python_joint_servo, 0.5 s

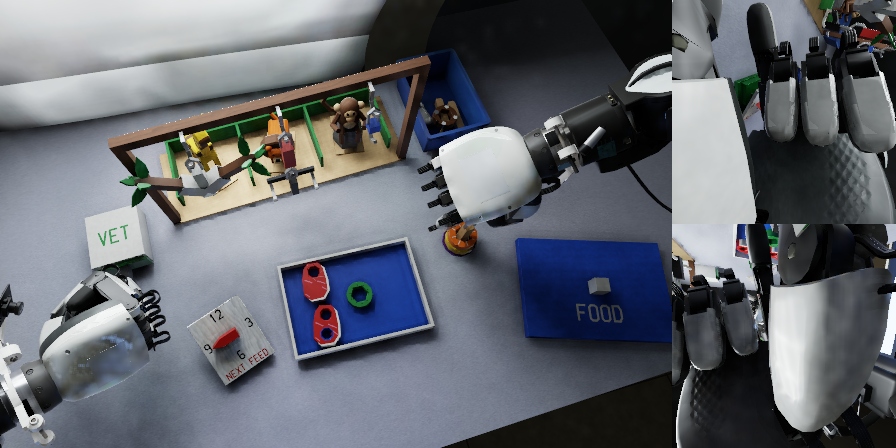R joints -32 -65 92 -93 69 -8, 417 -187 76, -21 2 -98, -9 -100 0, 38, tips 22 106 81, 26 45 88, 23 74 8, 41 72 -2, 58 70 -13. L joints 77 -50 67 33 -63 105, 415 271 74, 49 7 -87, 12 -99 -2, 29, tips 34 -100 70, 36 -49 77, 15 -76 6, 30 -74 -6, 46 -72 -18. Camera 225 27 636, 36 -7 -93, -20 -98 0
right.servo_j([-0.557, -1.138, 1.612, -1.627, 1.208, -0.136])
right.gripper.move(0.038)
right.move_thumb(0.022, 0.106, 0.081)
right.move_index(0.026, 0.045, 0.088)
right.move_middle(0.023, 0.074, 0.008)
right.move_ring(0.041, 0.072, -0.002)
right.move_little(0.058, 0.070, -0.013)
left.servo_j([1.338, -0.878, 1.166, 0.574, -1.098, 1.838])
left.gripper.move(0.029)
left.move_thumb(0.034, -0.100, 0.070)
left.move_index(0.036, -0.049, 0.077)
left.move_middle(0.015, -0.076, 0.006)
left.move_ring(0.030, -0.074, -0.006)
left.move_little(0.046, -0.072, -0.018)

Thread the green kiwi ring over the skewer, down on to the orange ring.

right.servo_j([-0.418, -1.028, 1.392, -1.732, 1.005, 0.068])
right.gripper.move(0.044)
left.gripper.move(0.034)
